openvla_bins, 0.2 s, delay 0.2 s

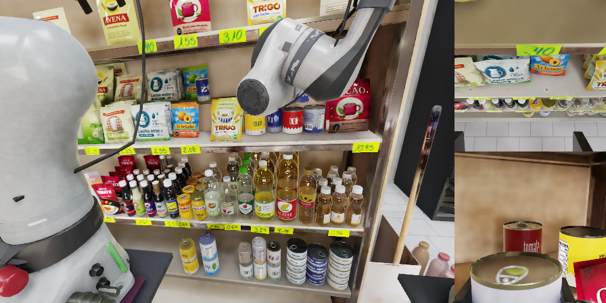R 227 -220 658, 52 -35 78, 85 12 -52, 67. L -285 -333 489, 18 63 75, 98 -2 -21, 88. Camera 242, -10 -92 -38

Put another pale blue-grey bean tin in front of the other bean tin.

130 144 122 128 129 129 78 128 128 128 128 128 128 255
